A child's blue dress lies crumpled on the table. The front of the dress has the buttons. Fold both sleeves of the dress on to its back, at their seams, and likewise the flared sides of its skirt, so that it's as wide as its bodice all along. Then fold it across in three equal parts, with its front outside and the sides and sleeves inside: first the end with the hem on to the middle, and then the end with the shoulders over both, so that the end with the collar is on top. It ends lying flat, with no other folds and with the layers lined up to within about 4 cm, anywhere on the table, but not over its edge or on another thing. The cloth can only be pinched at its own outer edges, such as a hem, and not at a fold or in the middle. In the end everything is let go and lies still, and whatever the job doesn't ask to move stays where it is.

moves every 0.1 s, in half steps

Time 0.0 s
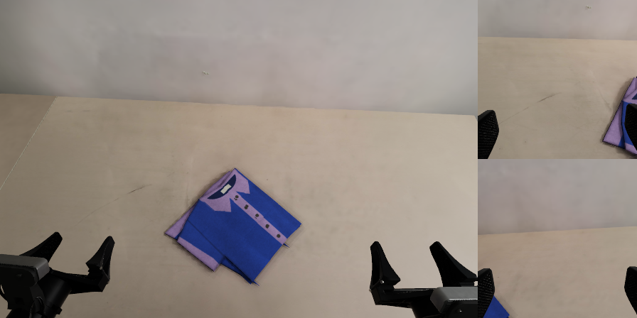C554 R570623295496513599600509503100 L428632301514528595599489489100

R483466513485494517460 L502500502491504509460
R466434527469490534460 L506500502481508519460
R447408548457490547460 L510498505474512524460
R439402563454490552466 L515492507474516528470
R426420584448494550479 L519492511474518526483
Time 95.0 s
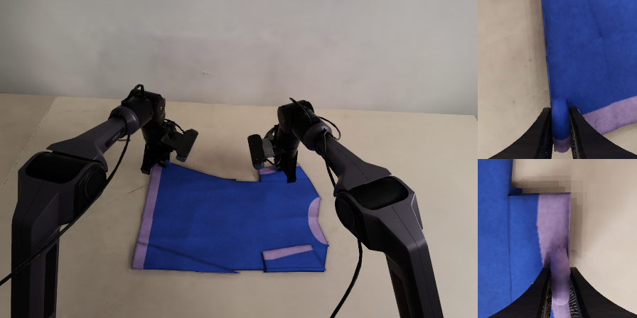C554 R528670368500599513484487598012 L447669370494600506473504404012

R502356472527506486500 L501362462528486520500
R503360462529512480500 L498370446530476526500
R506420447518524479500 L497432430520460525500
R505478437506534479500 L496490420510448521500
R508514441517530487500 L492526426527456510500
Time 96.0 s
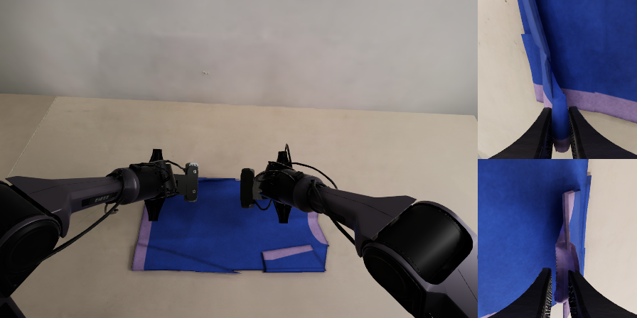C554 R529666347522585547501451587012 L446665347470583547499548412012

R491502493548498504500 L509506485549498490500
R493504490546500503500 L507504485545496491500
R496496498532498504500 L508494495533498491500
R494490504518498503500 L506488502519498493500
R495486508510498501500 L498484506512498497500
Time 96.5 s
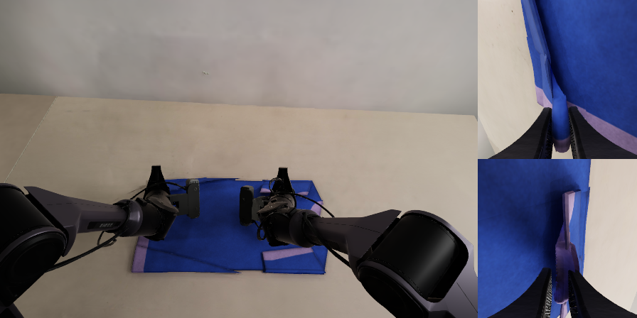C554 R529669344520574564502434575012 L448669345474573563502565424012

R497484510506498500500 L496482504508498499500
R499484510 L496482504506498502500
R497484510 L494484504
R497486508 L494484504
R497486508 L496486504
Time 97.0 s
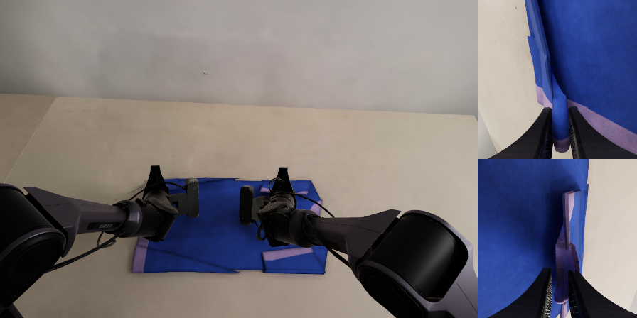C554 R529669344520573565502434575012 L447668345474572564502567426012

R498488506 L498490502
R498488506 L500494500
R498490506
R498492504
R496492504
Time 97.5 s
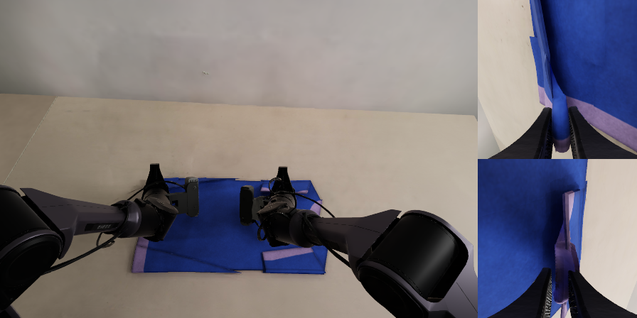C554 R529668344521573565500433574012 L447666345474571565502568426012

R496492504
R498494502
hold
hold
hold
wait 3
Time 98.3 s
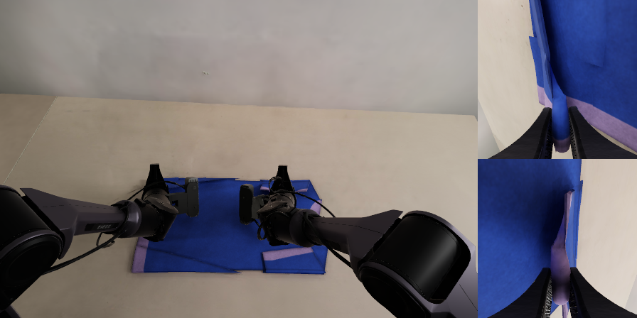C554 R529667345520572566501433574012 L447667345473572565502567426012

R499498492500500502524 L499496492500500500524
R499494486500500502524 L499490482500500500524
R500484478500502500513 L494466470498496498513
R502480472 L489442463498494496500
R516456471492502503500 L486456469491470483500
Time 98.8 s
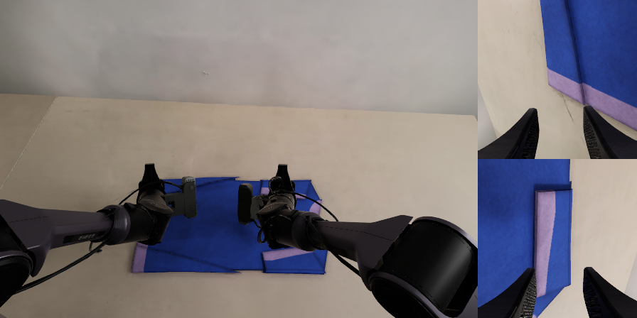C554 R528663343519571567501431573035 L447660341473572564506567426035

R530436472487502509500 L486482475482446471500
R542440475475504518500 L487502481477428462500
R551458480466506527500 L489506487477424458500
R549474484464506533500 L485510487477422458500
R541474489467506535500 L485516487477424458500
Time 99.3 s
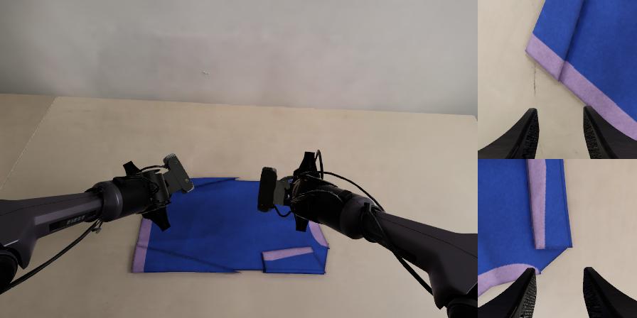C554 R537652339515583554512444582035 L444659337469586541551551431035

R538468493469504538500 L487520485477422456500
R540462493469504538500 L487520485477424456500
R553456490461504543500 L489520487477422456500
R559450487457506547500 L489518489477424456500
R565444487456506549500 L489518489477424456500
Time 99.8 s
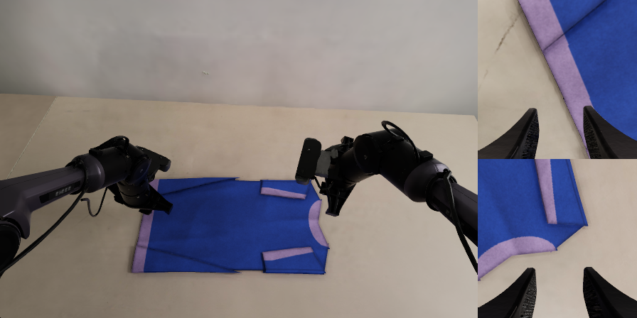C554 R550642337490595528531476592035 L440662332485599508594517472035

R563442485454506552500 L491518491479424455500
R539466489469504536500 L496512498486448471500
R514488493482500521500 L498506506495472484500
R498504498493498511500 L501502510500490496500
R494506502498498506500 L499502512
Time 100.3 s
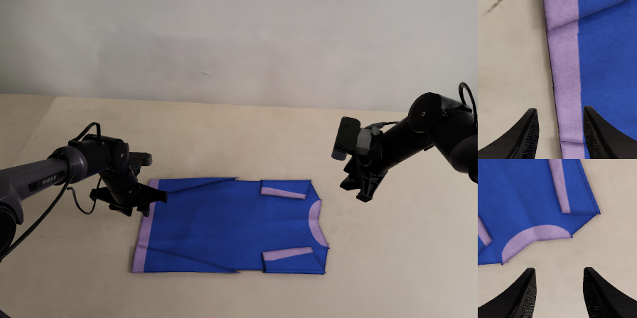C554 R557636335474596513536497593035 L439664329499600497600501497035

R494506504 L499502512
R496506506 L499502512
R498506504 L499502510
R500504504 L498502506
L498500504
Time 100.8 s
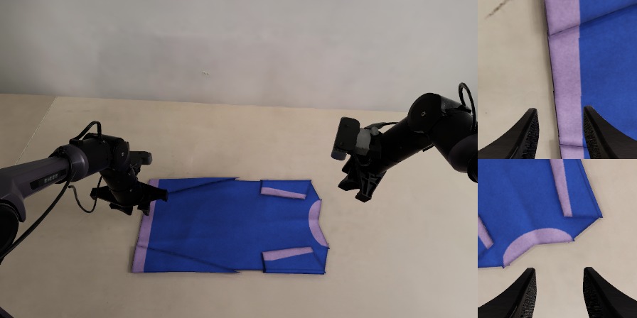C554 R556636335472595513536498593035 L439664330499600497600501499035

hold
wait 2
L500524500
L498546498500498498500
L498558496
L498558494
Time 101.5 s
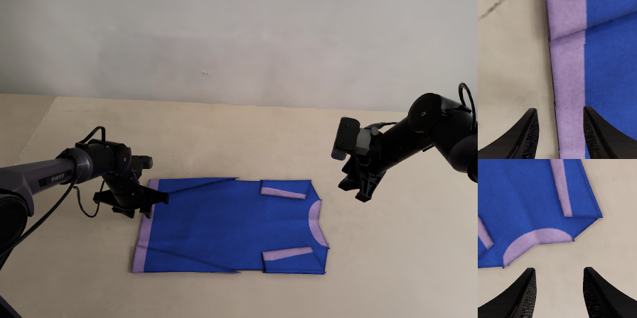C554 R556636335472595513536498593035 L439670331500600497600500500035

L500546494
L500538494
L500524494502502500465
L500514494500502500465
L500508494500502500480
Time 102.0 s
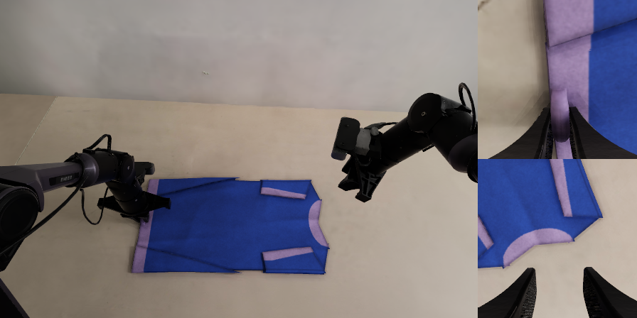C554 R556636335472595513536498593035 L439676331500600498600500501012

L499506492500502500489
L499506492500502500489
L499506492498502500489
L499504492
L499504492
L500504494
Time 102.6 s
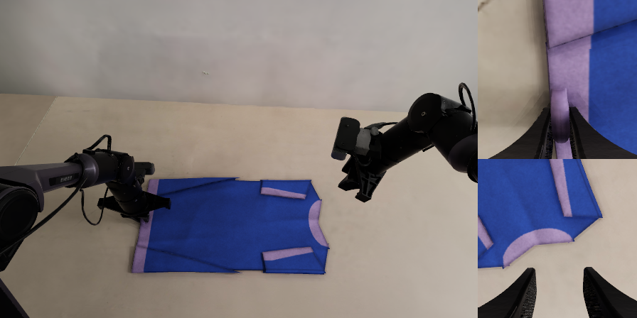C554 R556636335472595513536498593035 L439676331500600499600500501012

L500504494
L500504494
L500502494
L500502494
L500502494
L506450494498500502508
L512398495
L530360498499500508500
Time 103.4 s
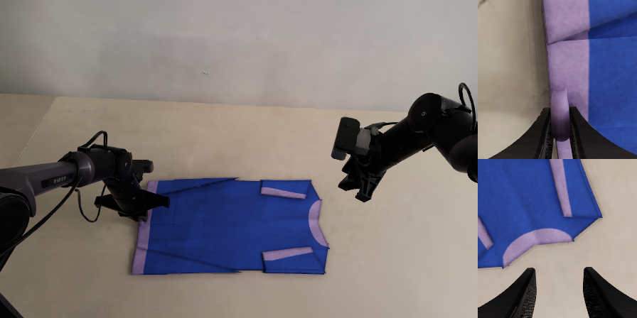C554 R556636336472595513536498593035 L440669329500600497600500500012

L551340506501500512500
L577348508510500503500
L591358505519498491500
L611378506523496480500
L627392506524494472500
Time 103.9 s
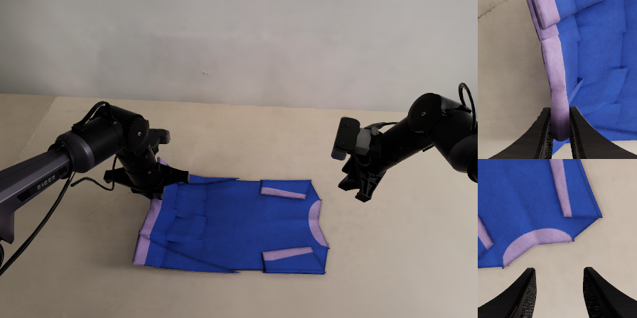C554 R556636336472595513536498593035 L457643331502600505600498499012

L647418505516494473500
L657438504512494475500
L659470504505494482500
L657498502499494488500
L633532502498494500500
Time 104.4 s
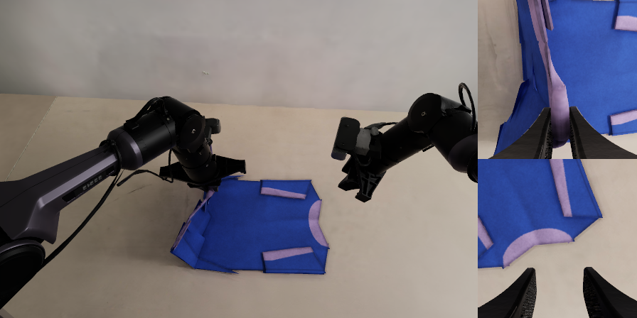C554 R556636335472595513536498593035 L488639332514598510599485501012

L610554500499496508500
L580572500499498516500
L557580506500500520500
L533548508501498512500
L517512509502498506500
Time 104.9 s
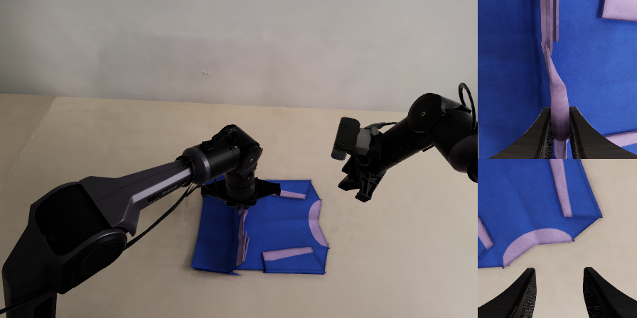C554 R556636335472595513536498593035 L501656330504600505600496501012

L509484511506498500500
L509476511506498498500
L507480508
L507480508
L504484506
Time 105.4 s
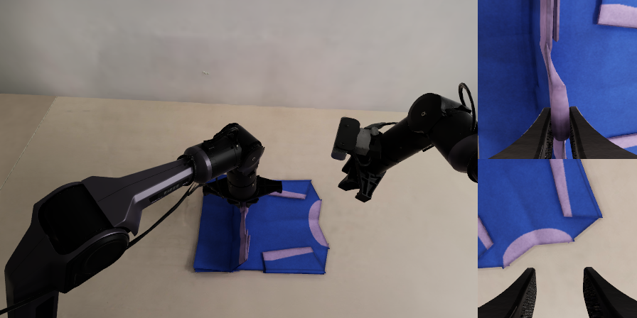C554 R556636335472595513536498593035 L502655331504600506600496502012

L502488504
L502492502
L502494500
L500496500
hold
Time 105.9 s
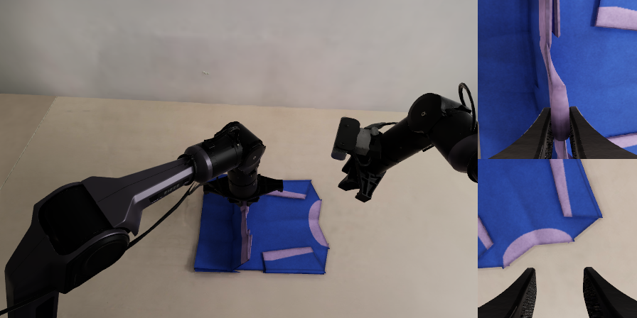C554 R556636335472595513536498593035 L502654331504600507600496502012

hold
hold
hold
hold
hold
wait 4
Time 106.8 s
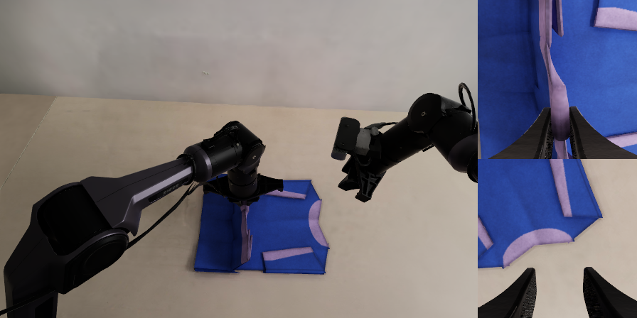C554 R556636335472595513536498593035 L502654331504600507600496502012

R496514500494520498500 L518498501502500496524
R492528503490542497500 L536498499502500494524
R490540503485556493500 L544464501505502484513
R490544503485560491500 L546436497504502476500
R490544503485562491500 L486432495507522485500
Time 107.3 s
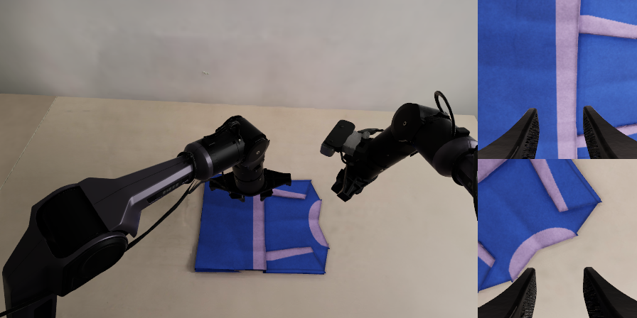C554 R555642336478597513563504578035 L507647332512599510599488500034

R492542503487562491500 L427434495510542497500
R492542503487562493500 L375460497511558511500
R492542503487562493500 L346484502509566519500
R492542503487562491500 L340498500511570513500
R492542503485562491500 L340500502514572505500
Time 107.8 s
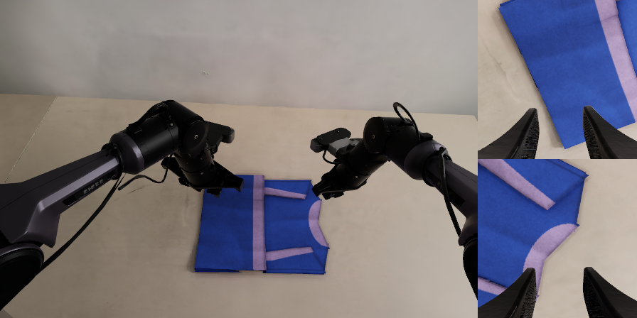C554 R553650336487599510588507546035 L484639331510599511593494465034

R492542505485562491500 L344498504516572497500
R490540507487560491500 L350496503516574493500
R489534509489560491500 L354496503516574493500
R489532509489560491500 L356496501516572493500
R490532507489562491500 L358496501516572493500
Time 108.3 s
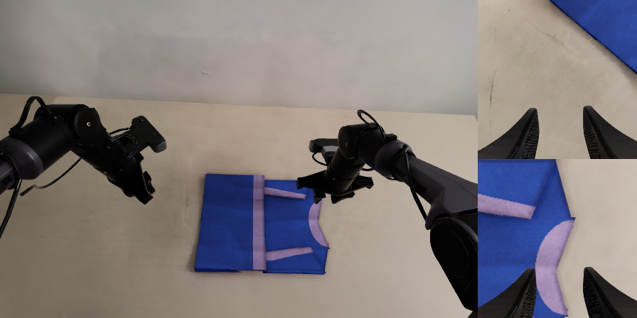C554 R551660335496600502600504503035 L450636331520597513565497424034

R490534505487562491500 L355498495514572493500
R494520502491540493500 L407502491508550495500
R498506502496520494500 L461504489502528496500
R500496502 L497506492498510496500
R500492502 L506506494498502496500
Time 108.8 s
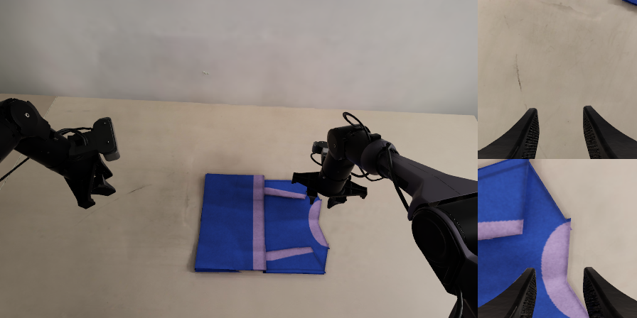C554 R550665336499600498597500476035 L432635332526596513538502408034

R500494502 L506508494
R500494502 L506508494
R500494502 L504506496
hold
hold
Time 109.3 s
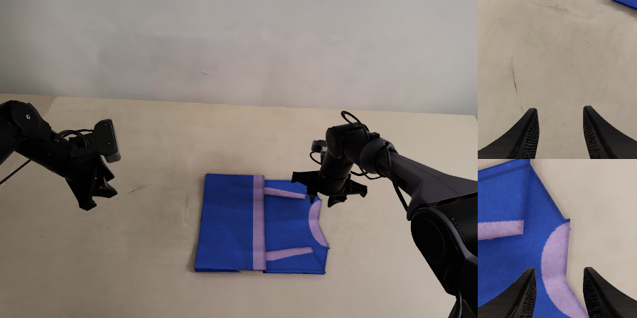C554 R550664336500600498597499476035 L433635331527596512538500408034

hold
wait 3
R502524496
R504548494502498502500
R503558490
R504560494
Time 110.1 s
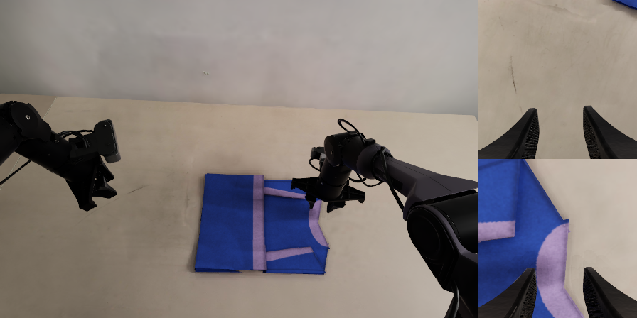C554 R551670335501600497597499477035 L432636331527596511538500408034

R502548496
R500538498
R500524498500498500464
R500514500500498500464
R500508498500498502479
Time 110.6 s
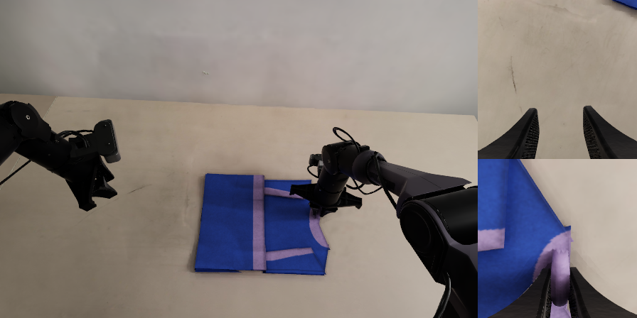C554 R551676334501600497597499477012 L432636331527596511538500408034

R500506500502498502489
R500506500502498500489
R498506500502500500489
R500504500
R502504500
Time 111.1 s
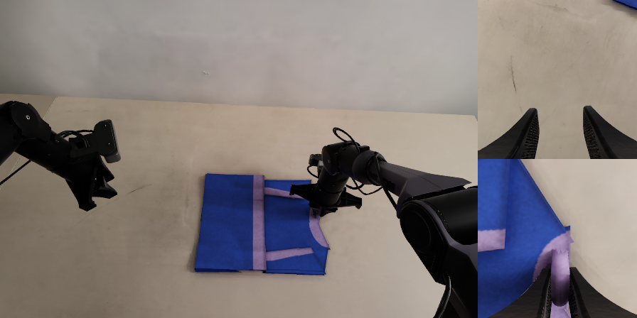C554 R551676335501600498597499477012 L432636331527596511538500408034

R500504500
R500504498
hold
hold
hold
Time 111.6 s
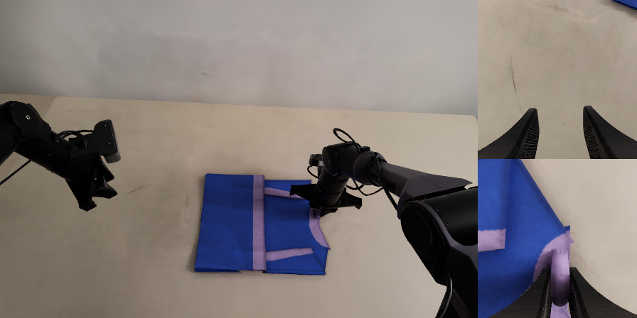C554 R551676335500600498597499477012 L432636331527596511538500408034

hold
R496452500508498497508
R490398501518496495500
R468360500521492488500
R450346500521490482500
R424358498519486481500
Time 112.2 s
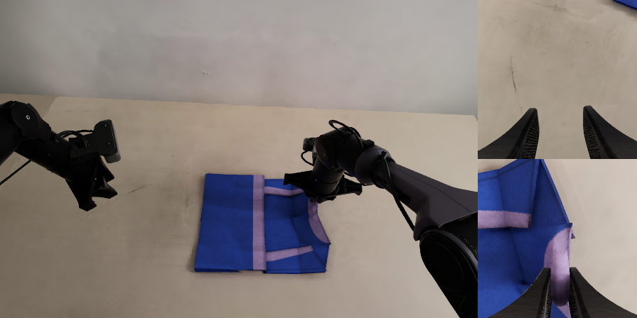C554 R546659336505599509598497482012 L432636331527596511538500408034

R408366499519484483500
R388388498522480494500
R375404497522478504500
R363434496519476511500
R356456499515476511500
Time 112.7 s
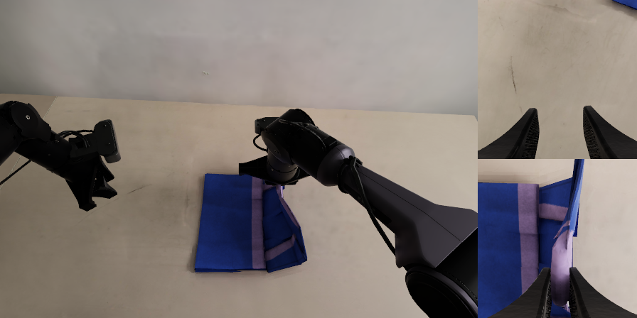C554 R518639336503597526600496501012 L432636331527596511538500408034

R354494499509478507500
R356524499502478504500
R373538498500488504500
R390540498502498504500
R414552499500504500500
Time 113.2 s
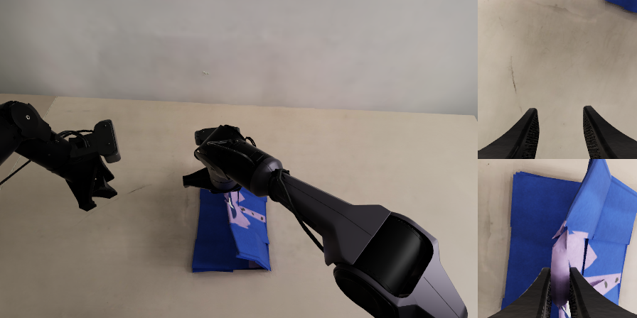C554 R490647336497596528599499513012 L432636331527596511538500408034

R432564501500506496500
R462542501500504494500
R486516501
R498490502
R502480506
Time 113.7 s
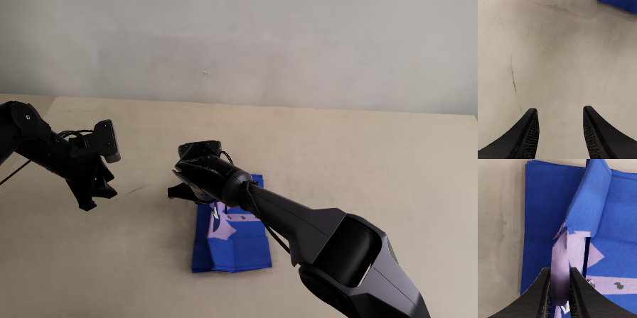C554 R483656335500596527599497513012 L432636331527596511538500408034

R502482504
R502482504
R502486502
R502490502
R502494500
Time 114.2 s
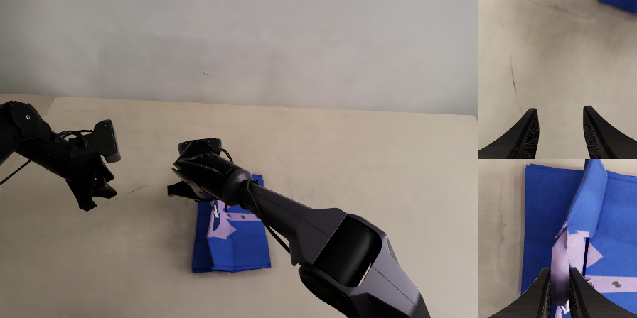C554 R483655335500596528599496512012 L432636331527596511538500408034

R500494500
R500494502
R500496502
hold
hold
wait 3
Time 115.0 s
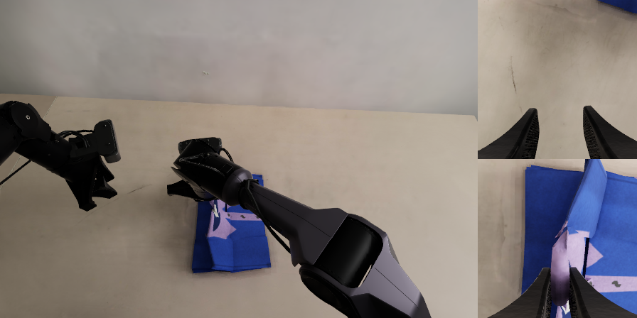C554 R483654336500596528599496511012 L432636331527596511538500408034

R482498499500498506524
R466498501503498510524
R456468499503496518513
R450444496502492524500
R491436491501476512500
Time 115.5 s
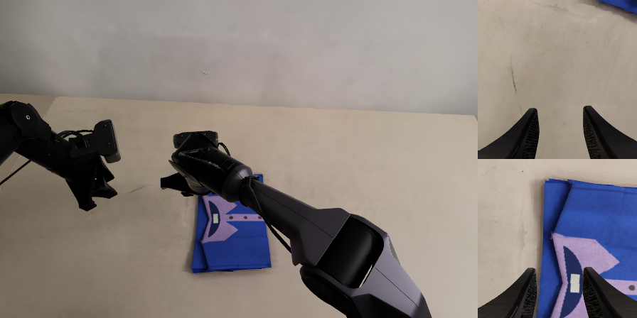C554 R479648337492595530599504513035 L432636331527596511538500408034

R533432485500458500500
R581456484501442488500
R613484485498432480500
R623500485499426486500
R621504483500420494500
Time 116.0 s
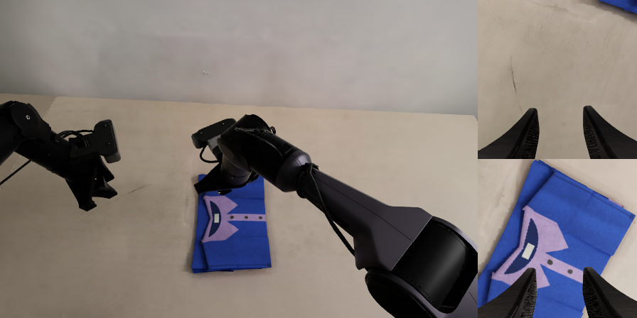C554 R498639334488596525585497553035 L432636331527596511538500408034

R617500483500418500500
R615498483502418504500
R615496483502418504500
R615496481502418504500
R615498479500416504500
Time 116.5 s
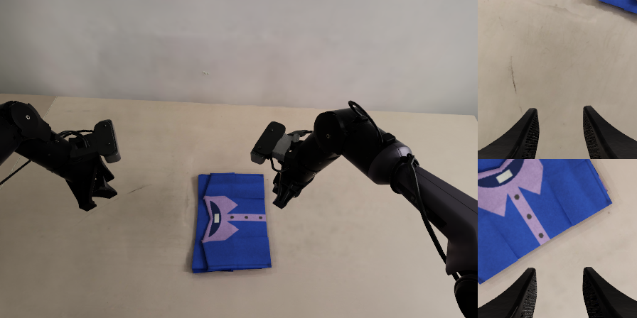C554 R525636332475596515544497590035 L432636331527596511538500408034

R616500475498416502500
R575504478496442502500
R531506482496468502500
R501506484494488504500
R491506487494496504500
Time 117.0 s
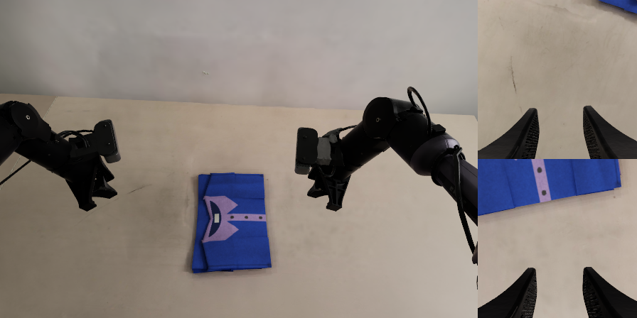C554 R538636331471595508515496599035 L432636331527596511538500408034

R489506489496498504500
R489506491496498504500
R491506493
R494504494
R496504496
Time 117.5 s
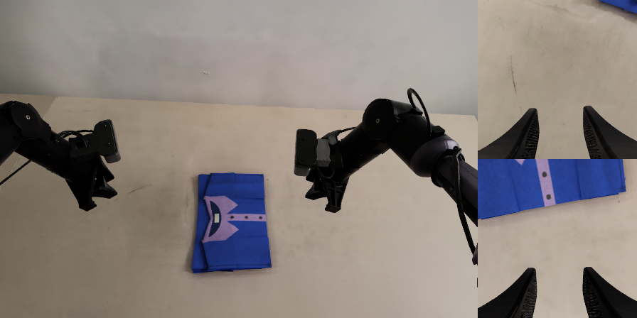C554 R537636330469595507514498599035 L432636331527596511538500408034

hold
hold
hold
hold
hold
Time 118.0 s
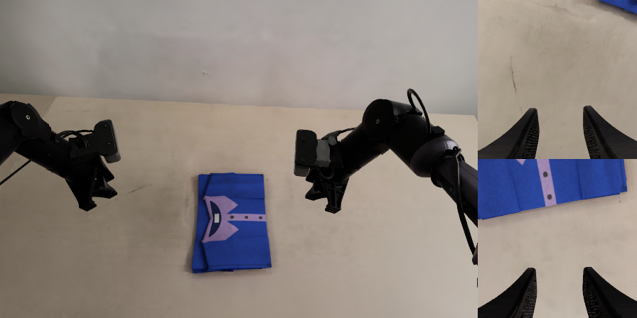C554 R537636329469595506514498599035 L432636331527596511538500408034

hold
hold
hold
hold
hold
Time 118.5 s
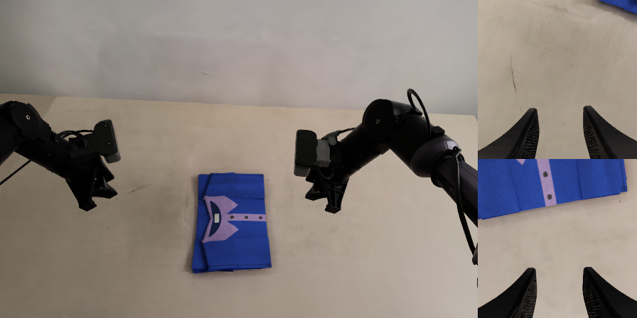C554 R537636329469595506514498599035 L432636331527596511538500408034

hold
hold
hold
hold
hold
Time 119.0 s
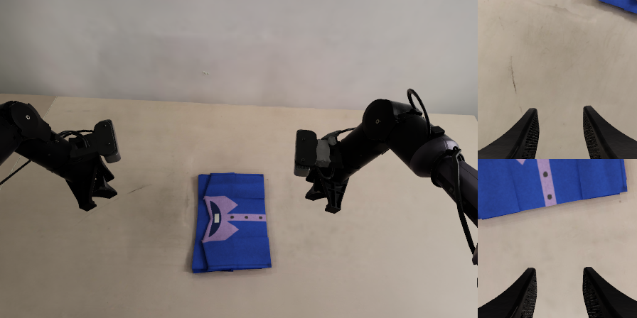C554 R537636329469595506514498599035 L432636331527596511538500408034

done
